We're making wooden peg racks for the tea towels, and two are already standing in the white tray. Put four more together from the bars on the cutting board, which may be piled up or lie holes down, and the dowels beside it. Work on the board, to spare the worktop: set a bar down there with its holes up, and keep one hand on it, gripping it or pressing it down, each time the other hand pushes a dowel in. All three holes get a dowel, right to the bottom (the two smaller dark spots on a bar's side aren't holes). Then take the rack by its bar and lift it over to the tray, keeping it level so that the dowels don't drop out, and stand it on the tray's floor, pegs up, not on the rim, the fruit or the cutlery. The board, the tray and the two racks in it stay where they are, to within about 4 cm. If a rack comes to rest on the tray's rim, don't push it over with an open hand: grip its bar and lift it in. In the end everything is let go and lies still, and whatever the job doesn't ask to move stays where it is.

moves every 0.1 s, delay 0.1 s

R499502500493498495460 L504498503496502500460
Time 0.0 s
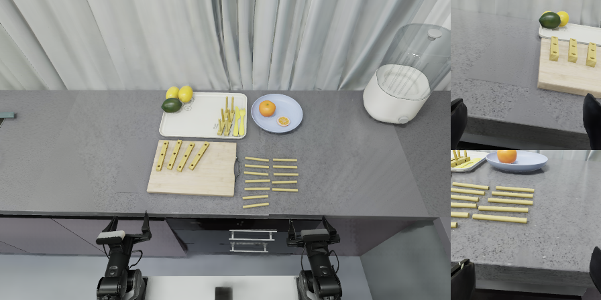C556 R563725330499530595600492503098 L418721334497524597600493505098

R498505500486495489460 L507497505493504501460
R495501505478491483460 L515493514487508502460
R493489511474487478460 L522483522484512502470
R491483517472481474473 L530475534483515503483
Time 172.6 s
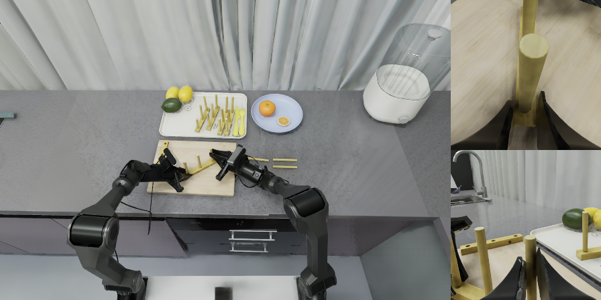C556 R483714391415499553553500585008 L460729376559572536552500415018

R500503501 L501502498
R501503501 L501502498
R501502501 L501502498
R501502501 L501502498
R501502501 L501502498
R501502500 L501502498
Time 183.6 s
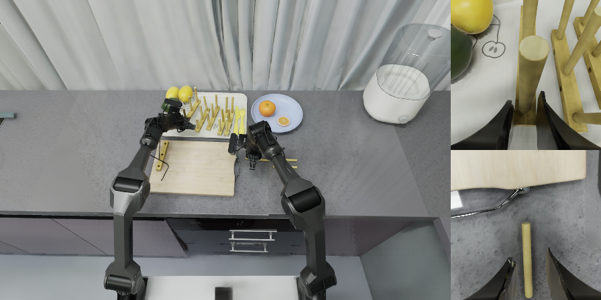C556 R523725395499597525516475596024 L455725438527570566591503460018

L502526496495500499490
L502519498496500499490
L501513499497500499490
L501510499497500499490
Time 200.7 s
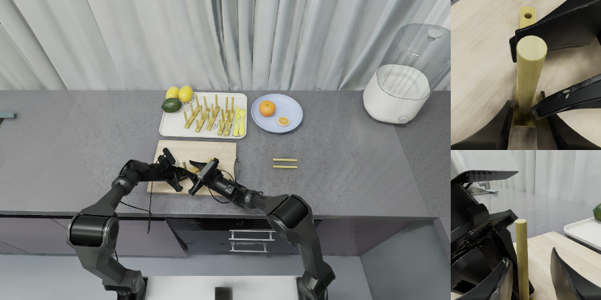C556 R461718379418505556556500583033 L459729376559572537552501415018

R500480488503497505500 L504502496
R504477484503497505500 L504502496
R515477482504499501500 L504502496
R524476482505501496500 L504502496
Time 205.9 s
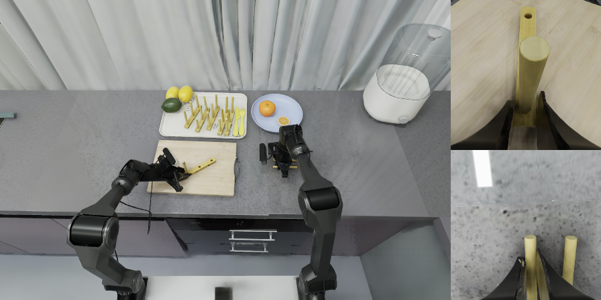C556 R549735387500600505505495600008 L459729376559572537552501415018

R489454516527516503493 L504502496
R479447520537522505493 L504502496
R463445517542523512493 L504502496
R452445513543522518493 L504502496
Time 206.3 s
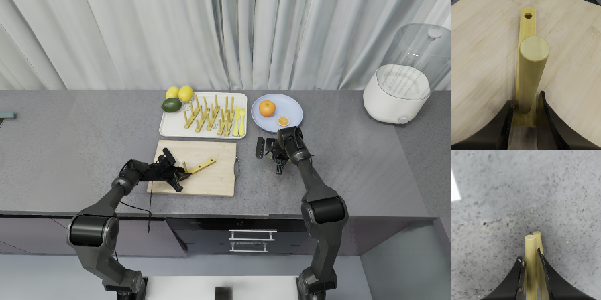C556 R544723390501595531521469593008 L459729376559572537552501415018

R445446509541517527493 L504502496
R441445508540513534493 L504502496
R439446507535508541493 L504502496
R437447506531504546493 L504502496
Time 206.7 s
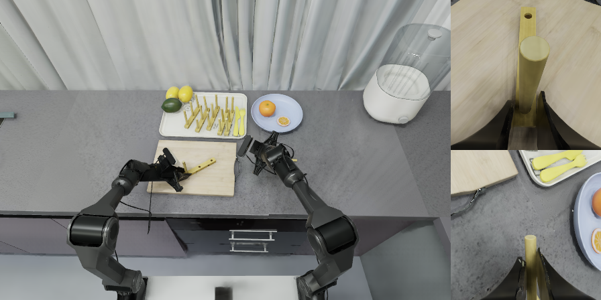C556 R526710390489574566550447569008 L459729376559572537552501415018

R436449503525498549493 L504502496
R435450500520494551493 L504502496
R443454500516491546493 L504502496
R455460498510491538493 L504502496
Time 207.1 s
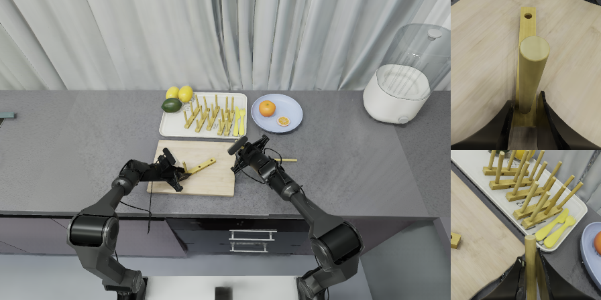C556 R506701390460544580576467556008 L459729376559572537552501415018

R452463496506487541493 L504502496
R446468493500480543493 L504502496
R441469490496475547493 L504502496
R445472491492473544493 L504502496
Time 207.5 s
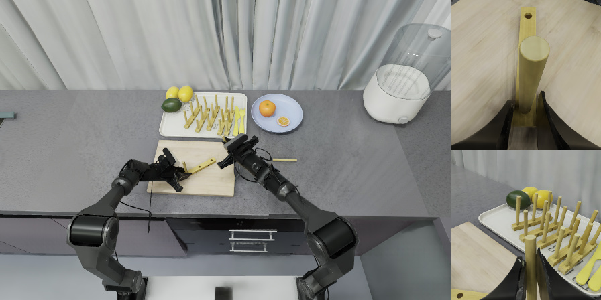C556 R492697391438525574577500564008 L459729376559572537552501415018

R450472493492473541493 L504502496
R463479497496480531493 L504502496
R474488499499486522493 L504502496
R482494497502492514493 L504502496
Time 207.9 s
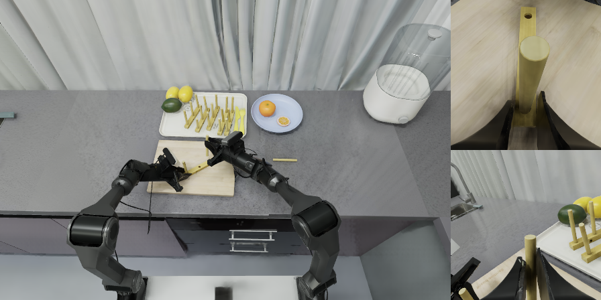C556 R478700392420511559559528575008 L459729376559572537552501415018

R486495494502495512493 L504502496
R489489492503496510493 L504502496
R490486490504496510493 L504502496
R493480491504496509493 L504502496
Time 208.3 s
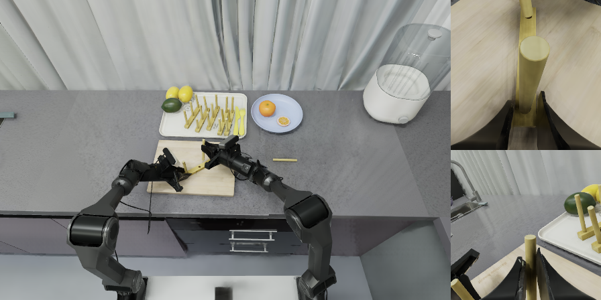C556 R476706392419512558558531575008 L459729376559572537552501415018

R495476492505496510493 L504502496
R497473494505497510493 L504502496
R497473494505497510493 L504502496
R497473494505497510493 L504502496
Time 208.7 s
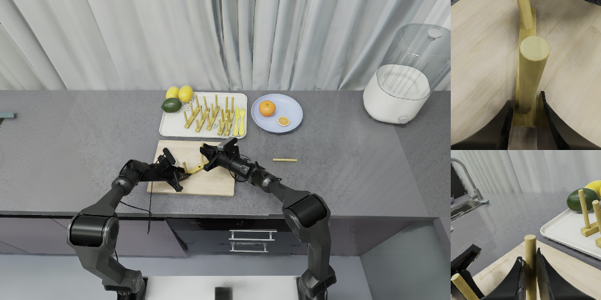C556 R475708391419512557557532575008 L459729376559572537552501415018

R497473494505496509493 L504502496
R497476494504497508493 L504502496
R498480495503498506493 L504502496
R499484497503498505493 L504502496
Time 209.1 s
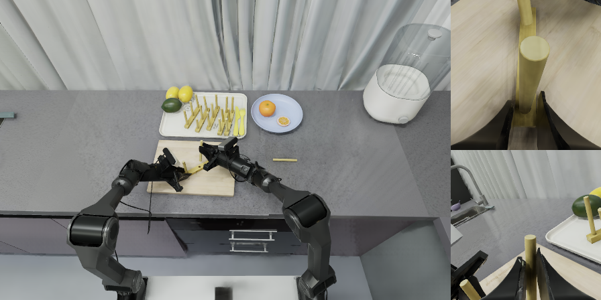C556 R474705390417507556555533577008 L459729376559572537552501415018

R500489498502499503493 L504502496
R500494499 L504502496
R501497500 L504502496
L504502496
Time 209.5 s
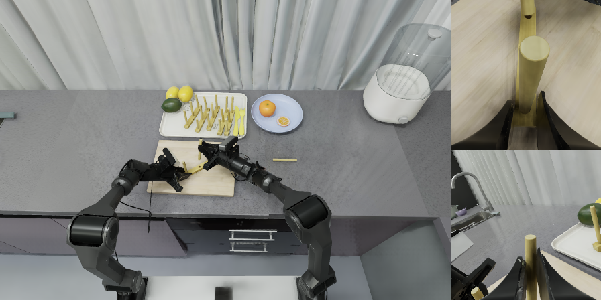C556 R474702390416503555553533579008 L459729376559572537552501415018

L504502496
L504502496
L504502496
R500507499500501501493 L504502496
R501515497501501502493 L504502496
R499523495 L504502496
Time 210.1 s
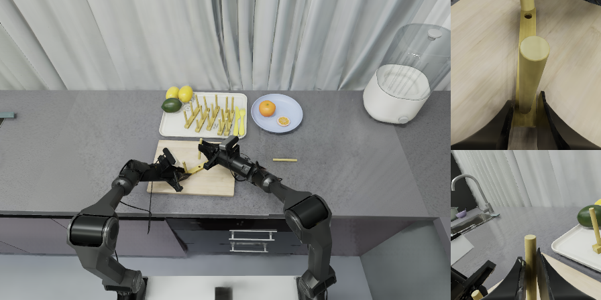C556 R474701390417501556553533578008 L459729376559572537552501415018

R497531494 L504502496
R496532495 L504502496
R496529495 L504502496
R497524496 L504502496
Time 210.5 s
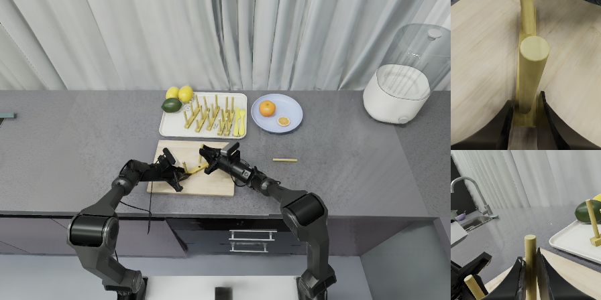C556 R474707389417500556553534578008 L459729376559572537552501415018

R497520496 L504502496
R498518497 L504502496
R498517497 L504502496
R498515496 L504502496
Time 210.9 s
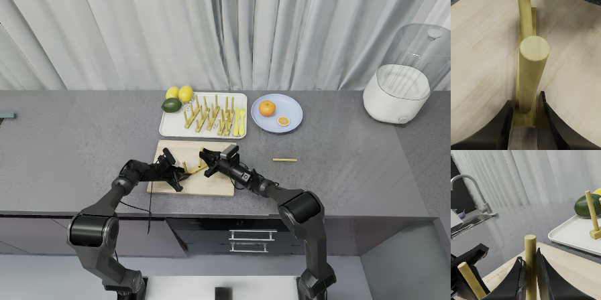C556 R474711389417500556553534578008 L459729376559572537552501415018

R498512496 L504502496
R498511496 L504502496
R498510496 L504502496
R498510496 L504502496
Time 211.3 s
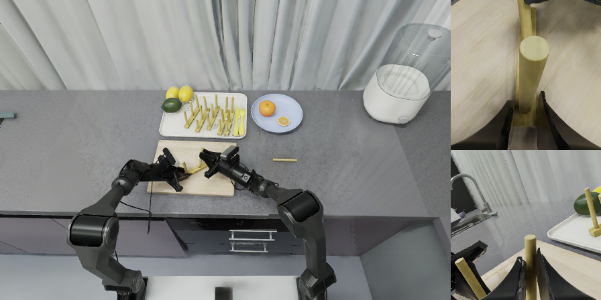C556 R474712389417499556553534578008 L459729376559572537552501415018

R498511496 L504502496
R498509497 L504502496
R498506498 L504502496
R499506499 L504502496
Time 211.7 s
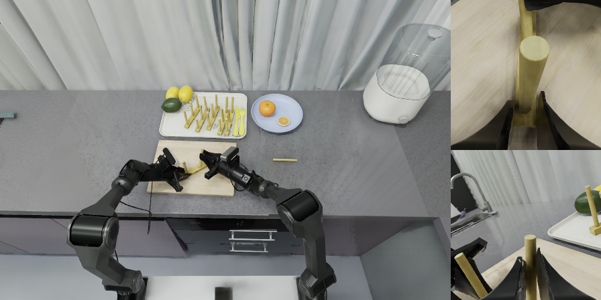C556 R474713388417499556553533578008 L459729376559572537552501415018

R500506499 L504502496
R500506500 L504502496
R501505501 L504502496
R502505502 L504502496
R503504503 L504502496
R503504505 L504502496
R504505506 L504502496
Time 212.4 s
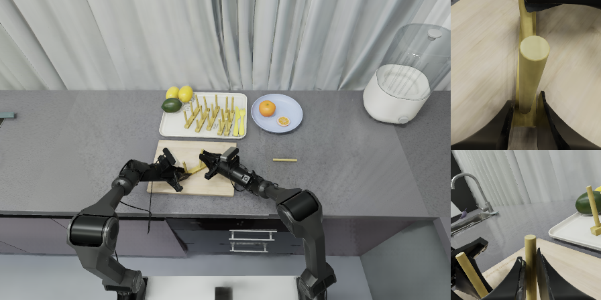C556 R474713388417499556552533579008 L459729376559572537552501415018

R505504507 L504502496
R505504508 L504502496
R504504507500501498493 L504502496
R504504506502501497493 L504502496
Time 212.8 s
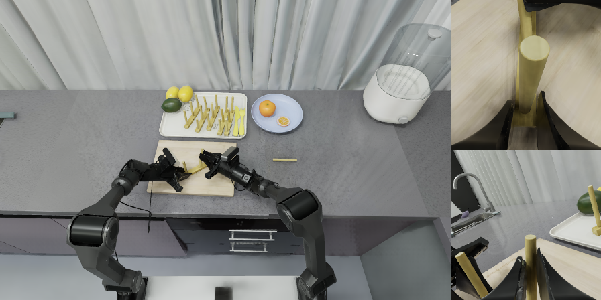C556 R474713388416499554551533579008 L459729376559572537552501415018

R503504505503501496493 L504502496
R502504504505501495493 L504502496
R501504503505502494493 L504502496
R500504503506502494493 L504502496
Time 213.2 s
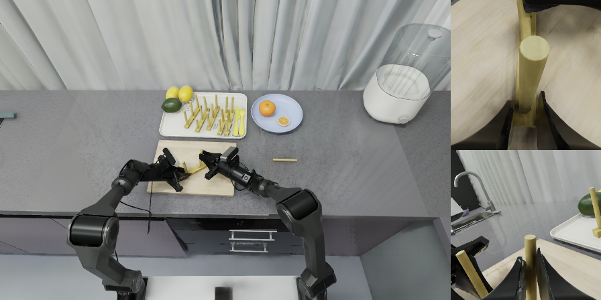C556 R473713388416498554551530581008 L459729376559572537552501415018

R500503502506502494493 L504502496
R500501501506502495493 L504502496
R500501500507502495493 L504502496
R500501499507502494493 L504502496
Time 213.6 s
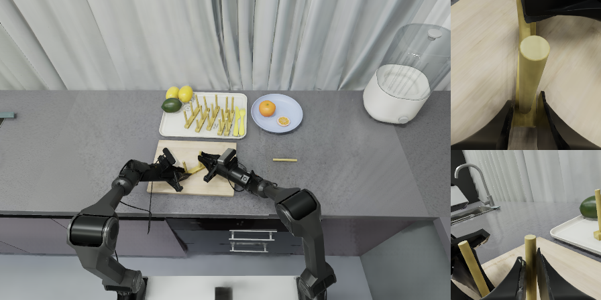C556 R472714387415499553552521583008 L459729376559572537553500415018

R499502499507502494493 L504502496
R499502498507502494493 L504502496
R499502497507501494493 L504502496
R498503497507501494493 L504502496
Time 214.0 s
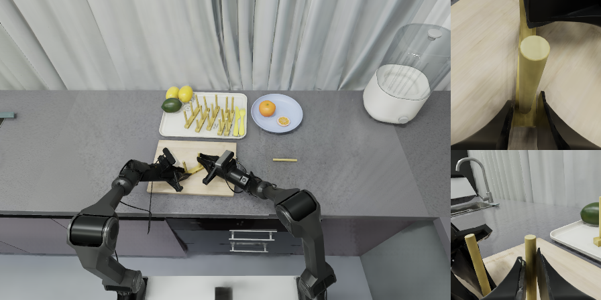C556 R471714386415499553553511584008 L459729376559572537553500415018

R498504497507501494493 L504502496
R498505497506501494493 L504502496
R500503499504502496493 L504502496
R501502500501502497493 L504502496
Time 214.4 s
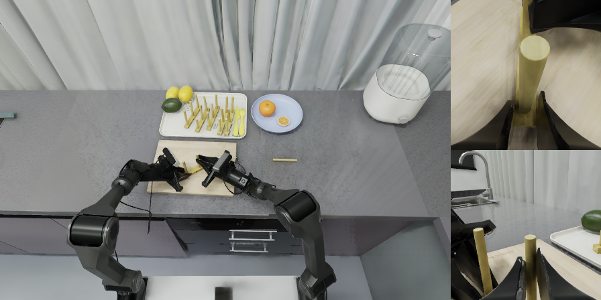C556 R470714385415499553553501585008 L459729376559572537553500415018

R501503501 L504502496
R501503502 L504502496
R501502502 L504502496
R501502502 L504502496
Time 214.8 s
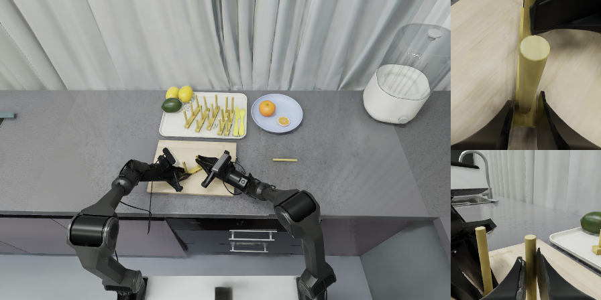C556 R470714384415499553553500585008 L459729376559572537553500415018

R501503502 L504502496
R501503502 L504502496
R501502501 L504502496
R501502501 L504502496
R501502501 L504502496
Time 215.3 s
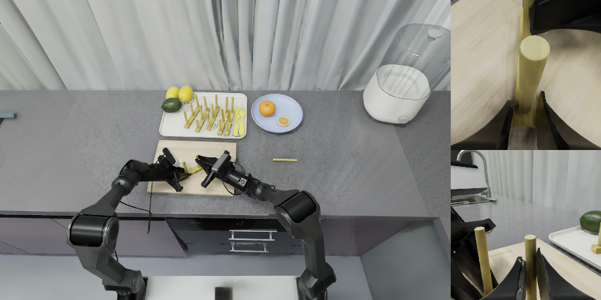C556 R470714384416499554554500584008 L459729376559572537553500415018

R500502500 L504502496
R500502500 L504502496
R500502500 L504502496
L504502496
L504502496
L504502496
L504502496
R500501500500500500527 L504502496
R500500501500500500527 L504502496
R500498500500500500519 L504502496
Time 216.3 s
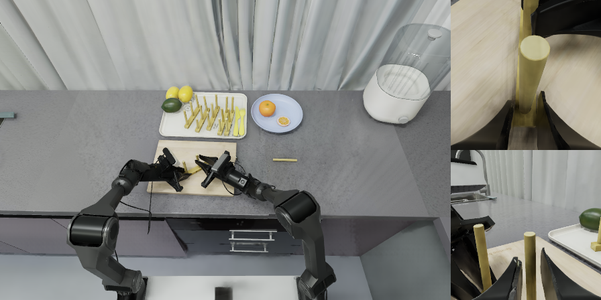C556 R471716385416502554554500584023 L459729376559572537553500415018

R500489497503499503500 L504502496
R504480492504498504500 L504502496
R508475488504497505500 L504502496
R521473490506501500500 L504502496
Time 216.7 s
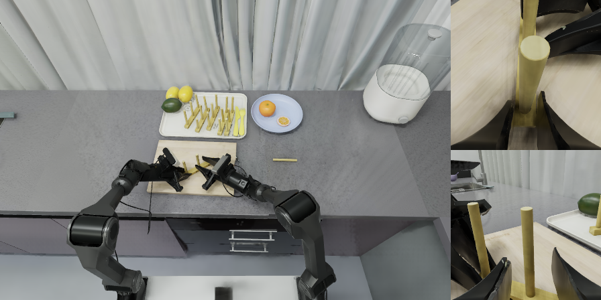C556 R472720383417507555555501584034 L459729376559572537553500415018

R532474493507505495500 L504502496
R544482500510511482490 L504502496
R550490506512516471490 L504502496
R554495509512517463494 L504502496
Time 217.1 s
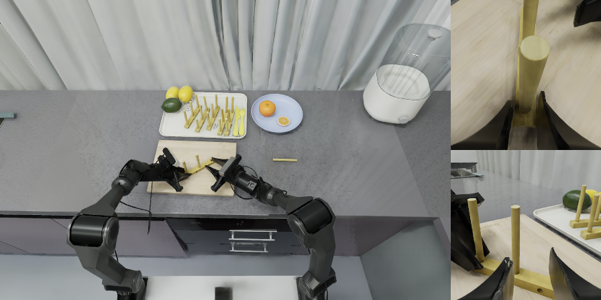C556 R483717381423517561561489579027 L459729376559572537553500415018

R556497510511516460500 L504502496
R558499509506513458500 L504502496
R558501508502511456500 L504502496
R557501508496507458500 L504502496
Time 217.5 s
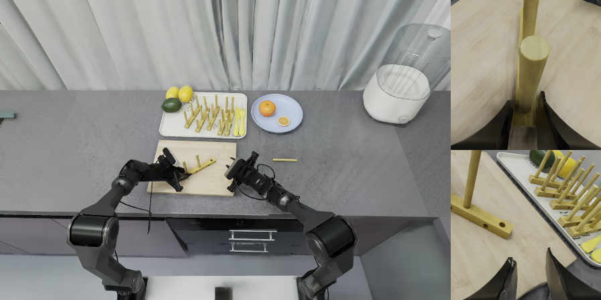C556 R503719383450545574558454568024 L459729376559572537553500415018

R537496507497503471500 L504502496
R537498505493500471500 L504502496
R542501506486497470500 L504502496
R552504507480494465500 L504502496
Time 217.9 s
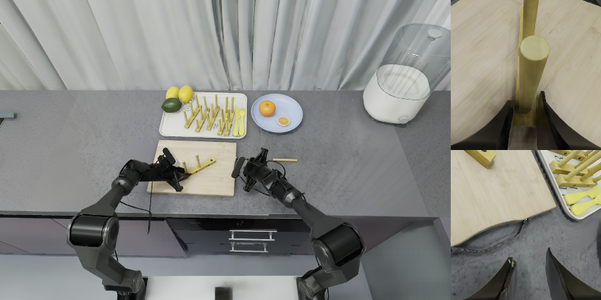C556 R519721383475568569540442571024 L459729376559572537553500415018

R554508507472490468500 L504502496
R553513507467487471500 L504502496
R552513512467486479500 L504502496
R551512517469486486500 L504502496
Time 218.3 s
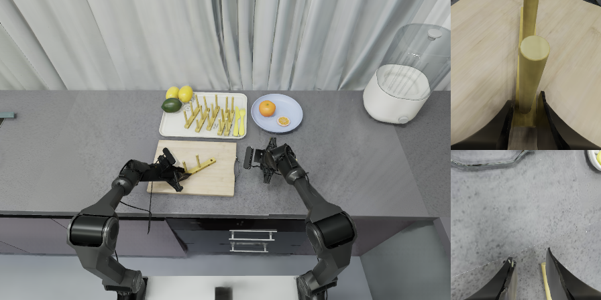C556 R535722385495590543516459590024 L459729376559572537553500415018

R543509521478491493500 L504502496
R535507521487495496500 L504502496
R521503512493498498500 L504502496
R511501504496499498500 L504502496
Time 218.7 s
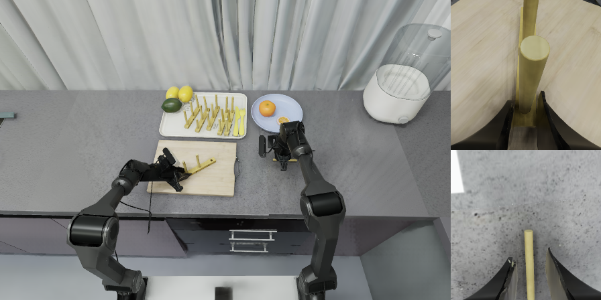C556 R548725394499598522506478597024 L459729376559572537553500415018

R505499498497499499500 L504502496
R504498496 L504502496
R504498496 L504502496
R504498496 L504502496
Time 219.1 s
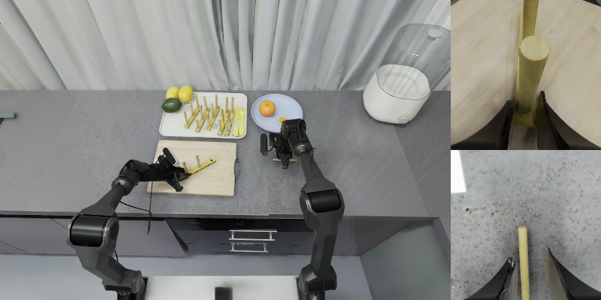C556 R549726395499598520506480598024 L459729376559572537553500415018

R504498497 L504502496
R503499498 L504502496
R502500499 L504502496
L504502496
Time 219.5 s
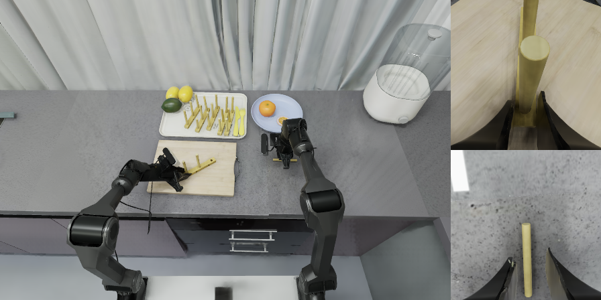C556 R550725394499598519505481598024 L459729376559572537553500415018

L504502496
R501506500499500499500 L504502496
R501511501497500499500 L504502496
R501521502494500499500 L504502496
R501528503492500498500 L504502496
R501526502493500498500 L504502496
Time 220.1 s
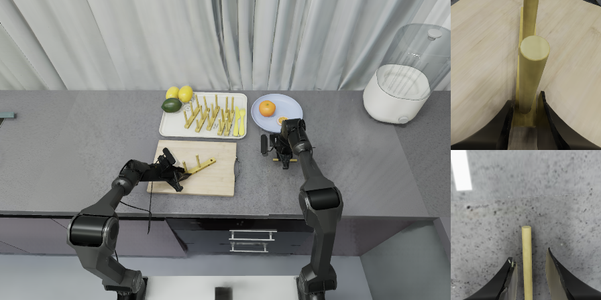C556 R550729395499599515505485599024 L459729376559572537553500415018

R501521501495500499500 L504502496
R501512500497500499500 L504502496
R501506500 L504502496
R501506499 L504502496
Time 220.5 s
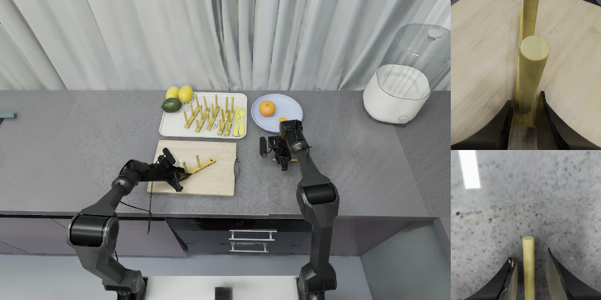C556 R550735395500599511505489599024 L459729376559572537553500415018

R501506499 L504502496
R501505499499500499477 L504502496
R501504499499500499477 L504502496
R501503499499500499491 L504502496
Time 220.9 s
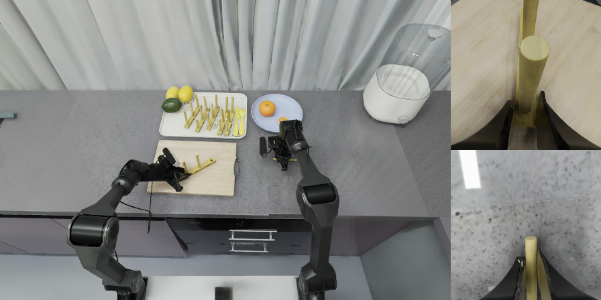C556 R550735395500599511505489599009 L459729376559572537553500415018

R501502498499500499493 L504502496
R501501499500500499493 L504502496
R501499500500500500493 L504502496
R502489501504501500493 L504502496
R502479503508502500493 L504502496
R499464511519511501493 L504502496
R495451519529519501493 L504502496
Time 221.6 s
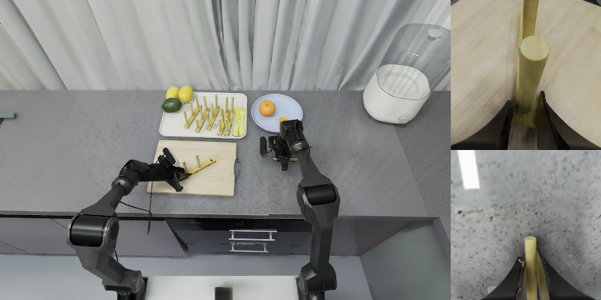C556 R550732395500599514506486599008 L459729376559572537553500415018

R479446518537524506493 L504502496
R464446514541524511493 L504502496
R453448510542520520493 L504502496
R448447508542516526493 L504502496
